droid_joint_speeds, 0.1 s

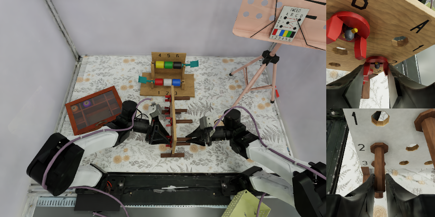R joints 25 64 20 15 -62 -28, 167 -63 134, -1 98 -22, 100 3 5, 15. L joints -31 78 28 25 62 -7, 171 26 138, -9 -97 -21, -88 -2 48, 37. Camera -125 44 896, 50 0 -87, 1 -100 1

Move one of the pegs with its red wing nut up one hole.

[-0.12, 0.33, 0.25, -0.20, -0.16, 0.35, 1.00, -0.21, -0.40, -0.20, 0.09, -0.45, 0.69, 0.76]
